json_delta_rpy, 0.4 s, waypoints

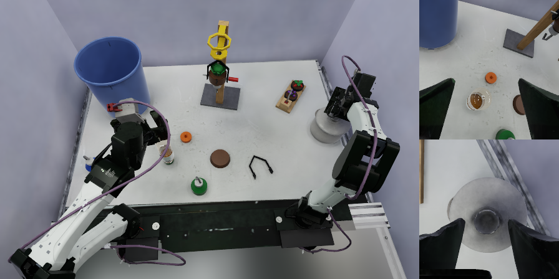R 369 -490 130, 55 -32 -77, -49 -87 1, 64. L 272 200 274, 95 -8 -29, 0 -96 27, 91. Camera -158 35 957, 47 -2 -88, -5 -100 0

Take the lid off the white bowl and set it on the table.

{"right": {"position": {"x": 1.6, "y": -0.1, "z": -9.3}, "rotation": {"roll": 0.3, "pitch": -0.5, "yaw": 0.4}}, "left": {"position": {"x": 0.0, "y": 0.0, "z": 0.1}}}
